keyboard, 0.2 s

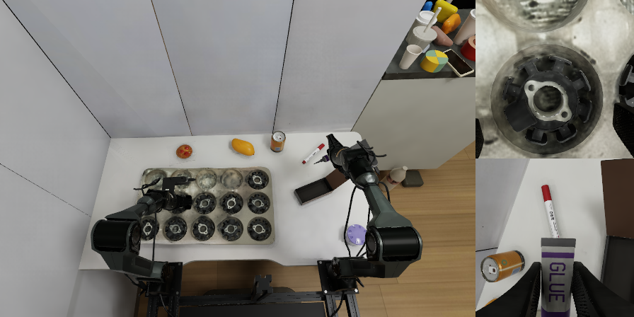R 333 850 495, 7 84 55, 41 47 -78, 24. L -280 1023 379, 1 96 28, 100 -1 -1, 100. Camera 1082, -2 87 50, 100 3 0

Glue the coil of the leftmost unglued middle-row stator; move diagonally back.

R> x13 L> f15 w6
